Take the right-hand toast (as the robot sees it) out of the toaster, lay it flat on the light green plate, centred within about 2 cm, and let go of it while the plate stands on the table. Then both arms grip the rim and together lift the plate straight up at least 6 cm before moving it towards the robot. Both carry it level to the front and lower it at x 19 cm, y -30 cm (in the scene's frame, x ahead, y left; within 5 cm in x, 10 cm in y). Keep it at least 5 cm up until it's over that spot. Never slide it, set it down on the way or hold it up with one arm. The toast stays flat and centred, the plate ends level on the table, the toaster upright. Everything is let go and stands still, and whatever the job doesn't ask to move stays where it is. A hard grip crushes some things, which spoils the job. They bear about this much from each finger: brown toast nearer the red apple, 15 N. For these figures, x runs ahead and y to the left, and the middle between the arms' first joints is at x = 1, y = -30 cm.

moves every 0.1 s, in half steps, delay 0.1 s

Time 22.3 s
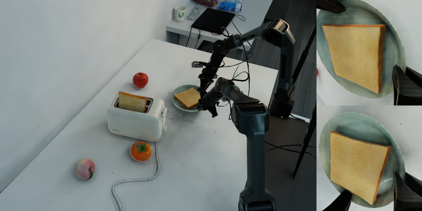C544 R557719504469590470565544562005 L551719472471589534544544422005

R505416488 L509418487
R512432470500496500496 L519434466
R519446453 L527450451500500500496
R528466435500494500496 L539470430499498498496
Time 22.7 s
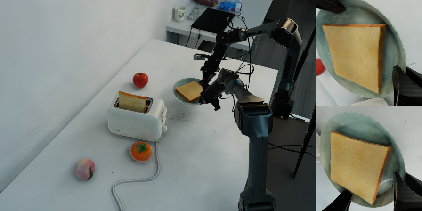C544 R558708500469590469565544562005 L553708468471589534544544422005

R535482421500494500496 L546484417499496498496
R536490415501492502496 L550494411500496500496
R533492417502494504496 L545498411501496502496
R530492416502494504496 L544500412501496502496
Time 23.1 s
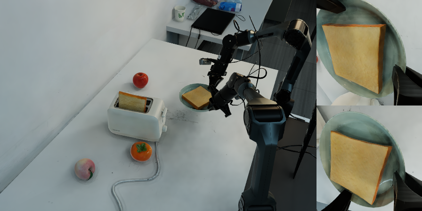C544 R566707485472590467563543565005 L562707453471590532548542423005

R530492416502494504496 L543500410501496502496
R530494416502494504496 L543502410501496502496
R530496416502494504496 L544504412501496502496
R530500416502494504496 L545506411501496502496
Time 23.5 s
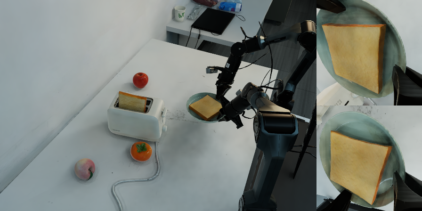C544 R572707469473590466560543567005 L569707437470590530551542425005

R532502415502494504496 L545508411501496502496
R530504416 L544512412
R528506417500496504496 L543512414501498502496
R523516429 L537522426
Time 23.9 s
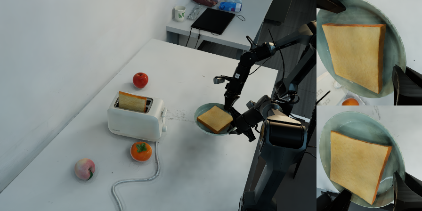C544 R579710454475590465558543570005 L577709422469590530554543427005

R519524439500498504496 L531530436501500502496
R509536460 L519540457
R502546477 L512550474
R496552491 L505556488
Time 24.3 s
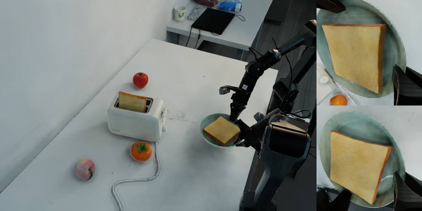C544 R582715446474590465556544570005 L581715413467590529554543428005

R493556499 L505558496
R492548502 L504552498
R492542502 L502546499
R493532504 L503536501
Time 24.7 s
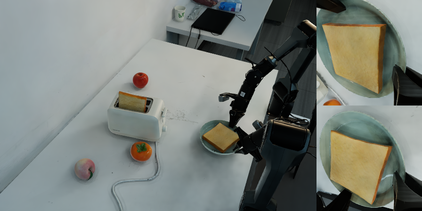C544 R582724445474590464556544570005 L581724413467590530554544428005

R495526503 L503528501
R495522503 L503524501
R495520503 L502522499
R495518503 L502522499
